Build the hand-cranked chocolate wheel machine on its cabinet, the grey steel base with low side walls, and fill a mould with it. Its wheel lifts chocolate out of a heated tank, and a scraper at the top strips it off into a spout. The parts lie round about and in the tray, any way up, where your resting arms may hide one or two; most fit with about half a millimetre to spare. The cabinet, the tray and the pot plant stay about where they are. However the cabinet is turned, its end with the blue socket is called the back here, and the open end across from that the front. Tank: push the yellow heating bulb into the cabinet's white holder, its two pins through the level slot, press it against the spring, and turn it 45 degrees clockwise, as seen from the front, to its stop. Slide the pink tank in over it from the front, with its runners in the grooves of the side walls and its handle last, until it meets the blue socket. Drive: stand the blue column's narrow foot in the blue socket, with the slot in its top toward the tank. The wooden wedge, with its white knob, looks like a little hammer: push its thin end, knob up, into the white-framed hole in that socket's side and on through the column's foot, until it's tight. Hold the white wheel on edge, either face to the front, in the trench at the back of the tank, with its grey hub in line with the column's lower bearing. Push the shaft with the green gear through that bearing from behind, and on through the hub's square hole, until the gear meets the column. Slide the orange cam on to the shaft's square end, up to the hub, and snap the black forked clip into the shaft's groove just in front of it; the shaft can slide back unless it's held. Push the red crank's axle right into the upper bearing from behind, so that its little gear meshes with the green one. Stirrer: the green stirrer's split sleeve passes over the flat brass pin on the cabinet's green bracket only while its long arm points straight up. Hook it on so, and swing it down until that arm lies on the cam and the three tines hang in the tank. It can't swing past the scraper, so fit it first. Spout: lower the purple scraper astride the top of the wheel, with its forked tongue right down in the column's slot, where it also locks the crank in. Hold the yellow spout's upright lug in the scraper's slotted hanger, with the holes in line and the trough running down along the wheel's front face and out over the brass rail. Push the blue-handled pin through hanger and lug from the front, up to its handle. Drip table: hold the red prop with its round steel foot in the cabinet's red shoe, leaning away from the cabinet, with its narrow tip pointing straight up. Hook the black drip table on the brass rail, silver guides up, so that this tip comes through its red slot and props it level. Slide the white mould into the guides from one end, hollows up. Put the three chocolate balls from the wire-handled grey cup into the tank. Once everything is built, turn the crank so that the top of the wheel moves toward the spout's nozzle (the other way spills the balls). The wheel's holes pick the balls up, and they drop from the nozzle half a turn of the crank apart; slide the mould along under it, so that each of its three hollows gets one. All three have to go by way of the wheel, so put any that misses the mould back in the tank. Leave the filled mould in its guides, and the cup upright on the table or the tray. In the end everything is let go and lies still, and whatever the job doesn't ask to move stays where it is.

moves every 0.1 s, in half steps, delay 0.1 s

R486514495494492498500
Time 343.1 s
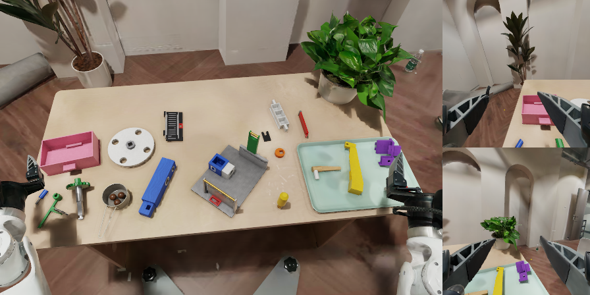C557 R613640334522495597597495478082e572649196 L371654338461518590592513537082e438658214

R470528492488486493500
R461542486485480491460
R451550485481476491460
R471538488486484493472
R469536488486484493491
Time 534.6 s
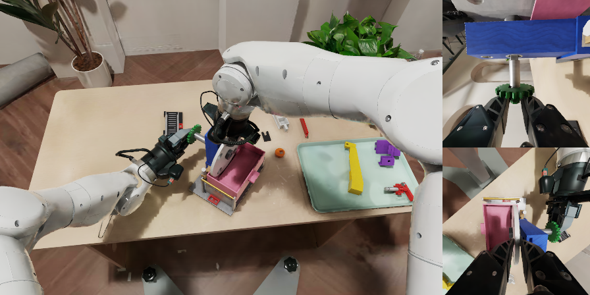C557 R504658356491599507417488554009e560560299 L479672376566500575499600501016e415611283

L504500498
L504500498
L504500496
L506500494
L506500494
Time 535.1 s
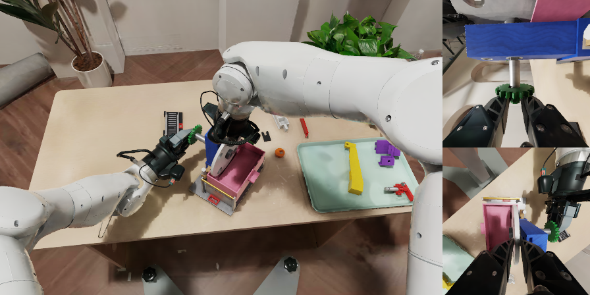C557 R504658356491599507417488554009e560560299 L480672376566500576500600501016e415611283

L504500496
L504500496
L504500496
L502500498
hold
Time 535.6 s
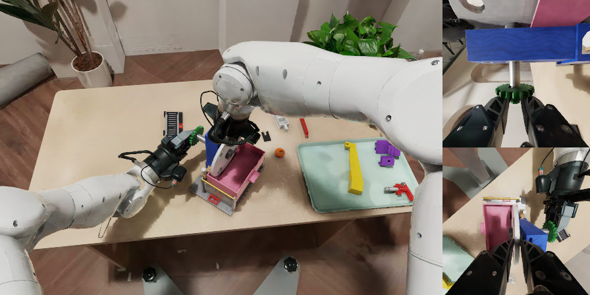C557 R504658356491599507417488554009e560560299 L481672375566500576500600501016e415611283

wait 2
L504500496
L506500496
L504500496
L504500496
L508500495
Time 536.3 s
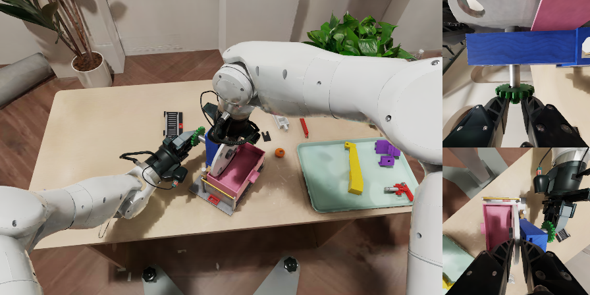C557 R504658356491599507417488554009e560560299 L482672374566500575499600501016e415611283

L510500493
L511500491
L511500491
L510500493
L510500493
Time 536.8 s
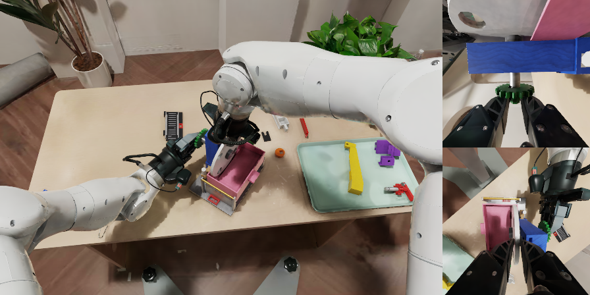C557 R504658356490599507417488554009e560560299 L484672372566500575499600501016e415611283

L512500493
L513500491
L513500491
L513500491
L513500491
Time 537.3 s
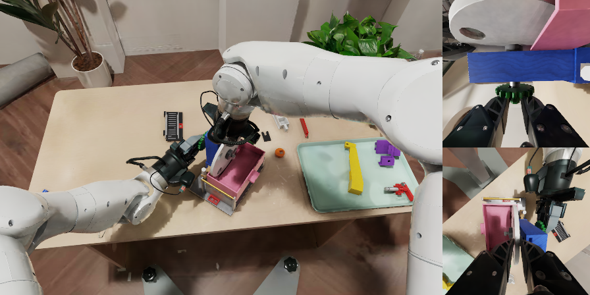C557 R504658356490599507417488554009e560560299 L487672371566500576499600501016e415611283

L515500491
L512500493
L508500495
L506500496
L506500496
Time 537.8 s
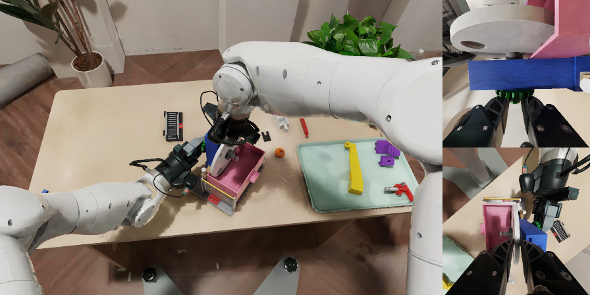C557 R504658356490599507417488554009e560560299 L489672369566500576499600501016e415611283

L508500497
L508500495
L508500495
L508500495
L508500495
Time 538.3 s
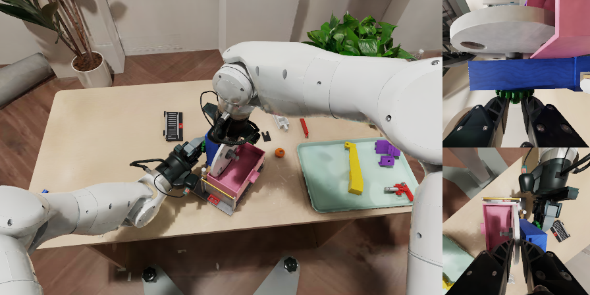C557 R504658356491599507417488554009e560560299 L489672369565500576499600501016e415611283

L508500495
L508500495
L508500495
L508500495
L508500495
R500500500500500500514 L508500495
R500500500500500500506 L508500495
L508500497
R504502496 L508500497
R504502496 L506500496
R502502496 L506500496
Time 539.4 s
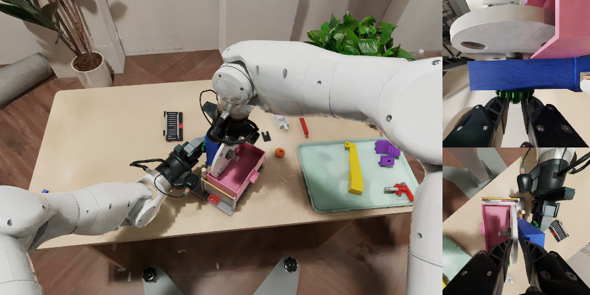C557 R504657356490599508417487554015e561559298 L489672369565500576499600501016e415611283

R502502498 L506500496
R504482498498502500500 L506500496
R504462496 L506500496
R506448500498510506500 L506500496
R510448499498518508500 L506500496
R534468506495524510500 L506500496
R549488511495524512500 L506500496
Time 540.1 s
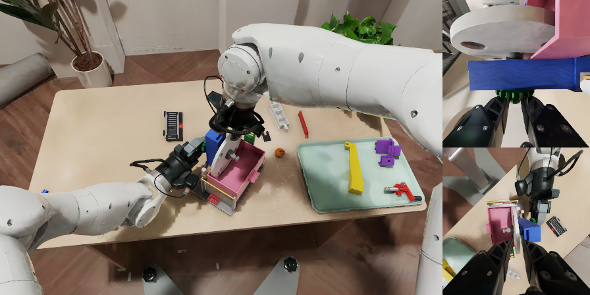C557 R507648355487599506423487563015e565556296 L489672369565500576499600501016e415611283

R567508516493528510534 L506500496
R567518514493530512534e564528498 L506500496
R549516511495522510521e550526499 L506500496
R546522507493520510500 L506500496
R555526511491526511500 L506500496
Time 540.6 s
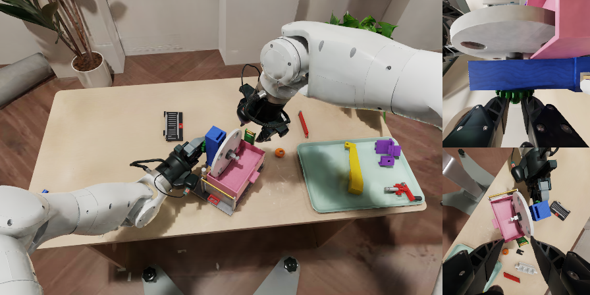C557 R521650359480598505441484579048e578560295 L489672369565500576499600501016e415611283

R552524509494522508500 L506500496
R551524513496522508500 L506500496
R553528513493526512500 L506500496
R549526511494522508500 L506500496
R549528511494522508500e536534494 L506500496
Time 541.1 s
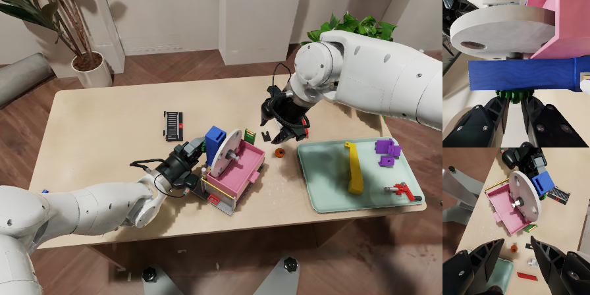C557 R534656361472596504460485590048e587565293 L489672369565500576499600501016e415611283

R553532515493528512500e541540493 L506500496
R547530511493524510500 L506500496
R543532511494522508500 L506500496
R551538515493526510500 L506500496
R545534513496522508500 L506500496
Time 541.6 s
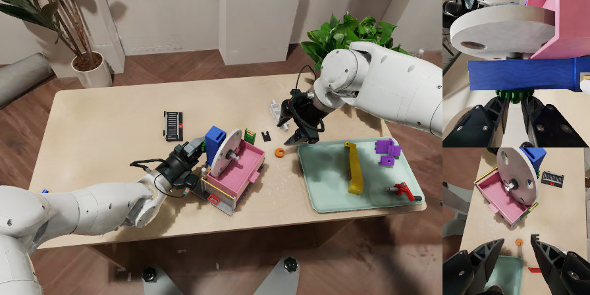C557 R545662365465594505481487597048e593572292 L489672369565500576499600501016e415611283

R539540512494522508500 L506500496
R541550517493528510500 L506500496
R537544512494522508500 L506500496
R525550510494522508500 L506500496
R519556517493526510500 L506500496
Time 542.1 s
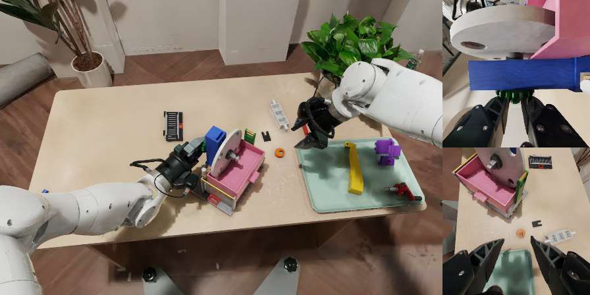C557 R555672369460591509503492600048e596580293 L489672369565500576499600501016e415611283

R517554509494520508500e502550504 L506500496
R509548509496516506500e500544504 L506500496
R501542508496516508500 L506500496
R504540506496514506500 L506500496
R500532506496512504500 L506500496
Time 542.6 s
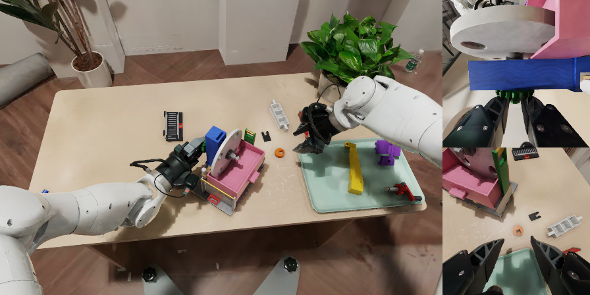C557 R558684372455588512520497598048e596589294 L489672369565500576499600501016e415611283

R500522504498508502500 L506500496
R496516502498506502500 L506500496
R494514502498506502500 L506500496
R492516503500506502500 L506500496
R492516503500506502500 L506500496
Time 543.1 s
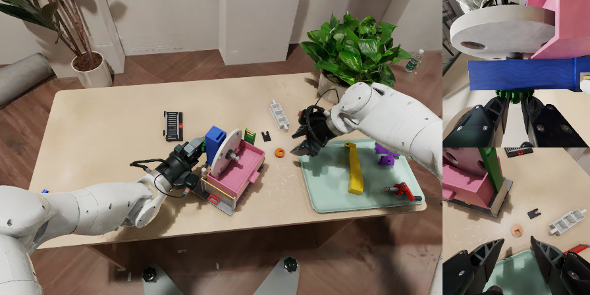C557 R557688373454588514527499596048e594593295 L489672369565500576499600501016e415611283

R494516502498506502500 L506500496
R494512502 L506500496
R496508500 L506500496
R498504500 L506500496
L506500496
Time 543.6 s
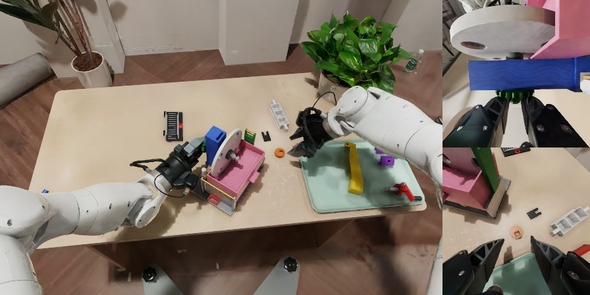C557 R556691373454587514530500595048e593595295 L489672369565500576499600501016e415611283

L506500496
L506500496
L506500496
L506500496
L506500496
L506500496
R490518503500506502500 L506500496
R482534505500512502500 L506500496
R484530497498508500500 L506500496
R486524497498504500500 L506500496
R486524503500504500500 L506500496
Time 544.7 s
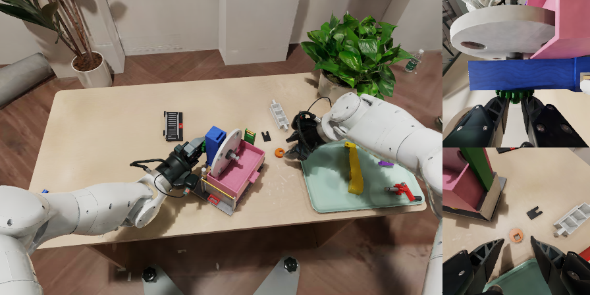C557 R553696374454587517536500593048e592598296 L489672369565500576499600501016e415611283

R486526503500504500500 L506500496
R488520501500504500500 L506500496
R494514500 L506500496
R494512500 L506500496
R494512502 L506500496
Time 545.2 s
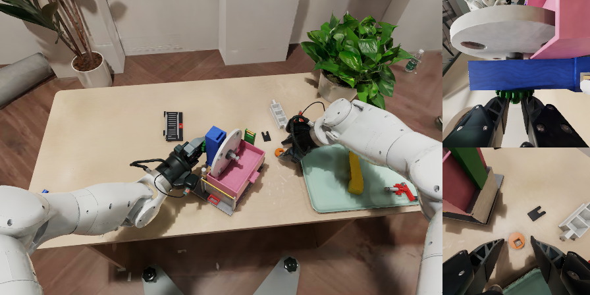C557 R551701375455587519539500592048e589601297 L489672369565500576499600501016e415611283

R492512501 L506500496
R492512503 L506500496
R494510502 L506500496
R496506500500500502460 L506500496
R500502500500500502460 L506500496
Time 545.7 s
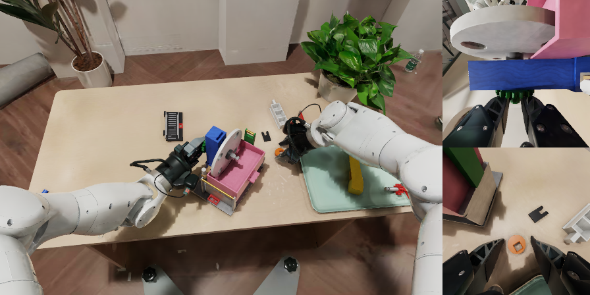C557 R549703375454587519539500592042e587603298 L489672369565500576499600501016e415611283

R500502500500500500465 L506500496
R498500498500500500470 L506500496
R498500498500500500470 L506500496
R500500498498500500470 L506500496
L506500496
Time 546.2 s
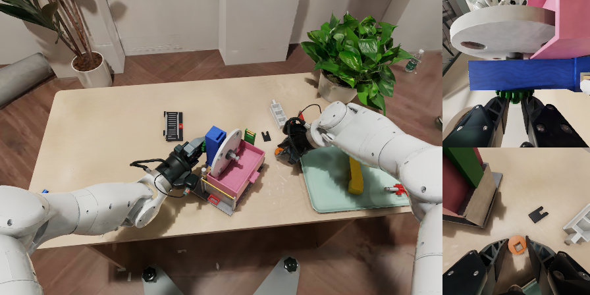C557 R549703375454587519539501592031e587603298 L489672369565500576499600501016e415611283

L506500496
L506500496
L506500496
L506500496
L506500496
L506500496
L506500496
R500484500508492499490 L506500496
R500466500514486497490 L506500496
R502454502520480495490 L506500496
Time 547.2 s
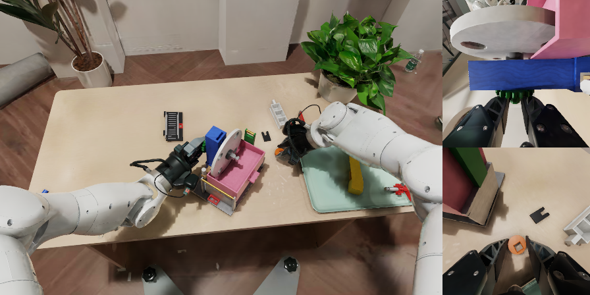C557 R549702375454587520536497593031e589602297 L489672369565500576499600501016e415611283

R500454502526476496490 L506500496
R497460492526474496490 L506500496
R497464482526474496490 L506500496
R493468478528474496490 L506500496
R494472474526474496490 L506500496
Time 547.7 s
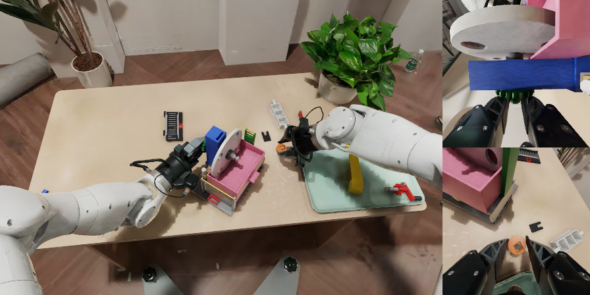C557 R548693373453583529513473596031e598593292 L489672369565500576499600501016e415611283

R492474469526474496490 L506500496
R492476469526474496490e540490464 L506500496
R490478467526474496490e538496464 L506500496
R490478469526476498490 L506500496
R490482465526474496490 L506500496
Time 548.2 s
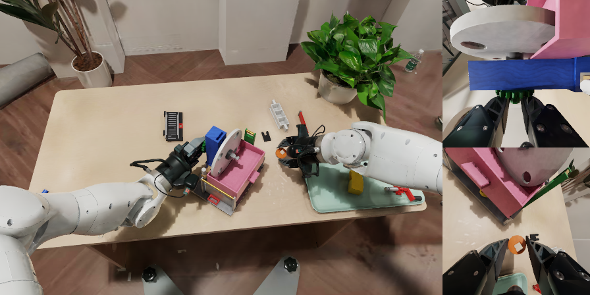C557 R546688365449578537487450586031e607590285 L489672369565500576499600501016e415611283

R490482467526474496490 L506500496
R490482465526474496490 L506500496
R490482467526474496490 L506500496
R490482467526474496490 L506500496
R490482467526474496490 L506500496
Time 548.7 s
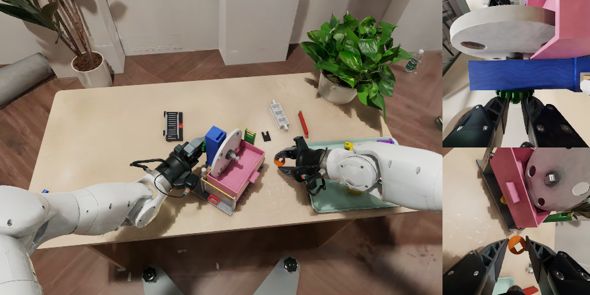C557 R543684356443571542465433565031e613588278 L489672369565500576499600501016e415611283

R488482467524476496490 L506500496
R486482469524476496490 L506500496
R484478471526474496490e520508471 L506500496
R486478471526474496490e518510469 L506500496
R482478473526474498490 L506500496
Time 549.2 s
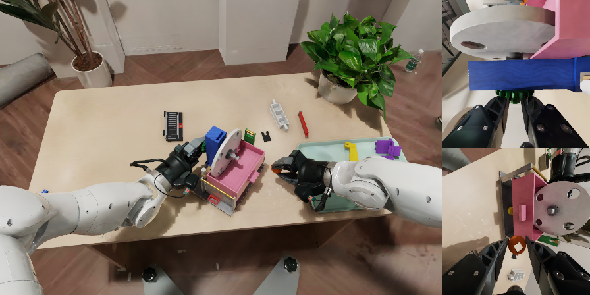C557 R540680348436563544448423535031e617589271 L489672369565500576499600501016e415611283

R480480475526474496490 L506500496
R477476481526474496490 L506500496
R475472486526476496490 L506500496
R474472494526476496490 L506500496
R472472500526474496490 L506500496
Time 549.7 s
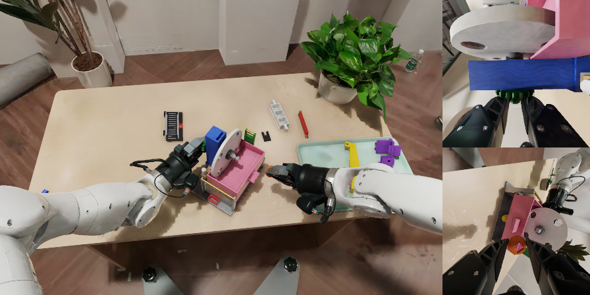C557 R534675343428556542439421502031e619589269 L489672369565500576499600501016e415611283

R471474508526474494490 L506500496
R471474512526474494490 L506500496
R467478516528472494490 L506500496
R467484516528472494490e484506527 L506500496
R467498514526474494490e480512531 L506500496
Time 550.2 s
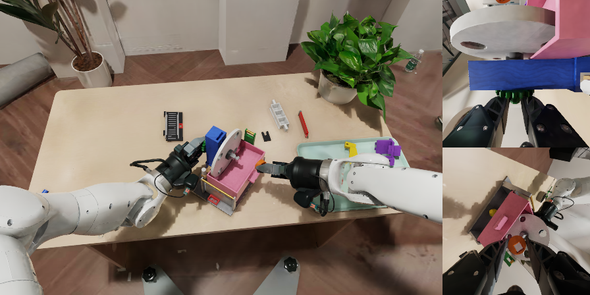C557 R526669345421550536439428467031e616588273 L489672369565500576499600501016e415611283

R469510514524476496490 L506500496
R479510509514484497490 L506500496
R486512507512486497490 L506500496
R486514507516484497490 L506500496
R486514507514486497490 L506500496
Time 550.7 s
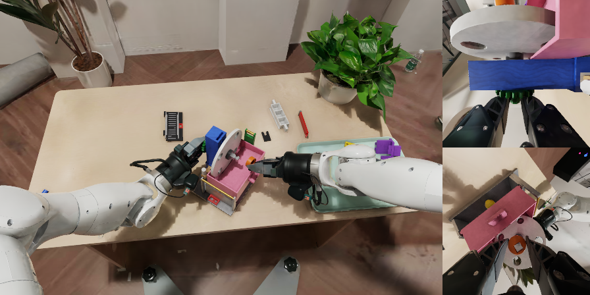C557 R521671347417547531444438444031e611590280 L489672369565500576499600501016e415611283

R488510505508490497490 L506500496
R490508505508490499490 L506500496
R490508505510490499490 L506500496
R492512503510490497490 L506500496
R490510503510490497490 L506500496
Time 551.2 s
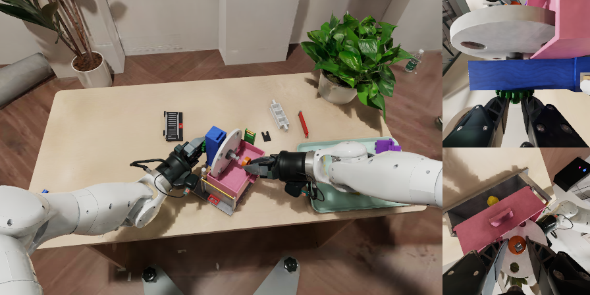C557 R518673349415546527449446433031e607591285 L489672369565500576499600501016e415611283

R492508503508492499490 L506500496
R496502502 L506500496
L506500496
L506500496
L506500496
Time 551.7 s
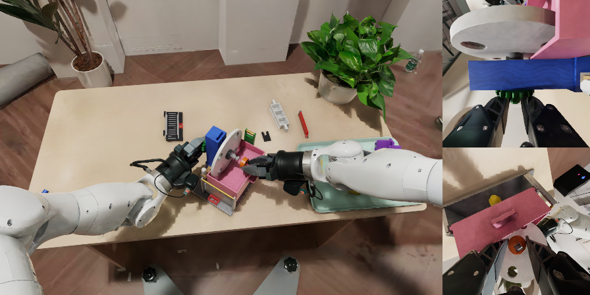C557 R517675349415546525452449429031e605592286 L489672369565500576499600501016e415611283

L506500496
L506500496
L506500496
L506500496
R496502502 L506500496
R492502503500500502490 L506500496
R492502503 L506500496
R494502504 L506500496
R496500502 L506500496
L506500496
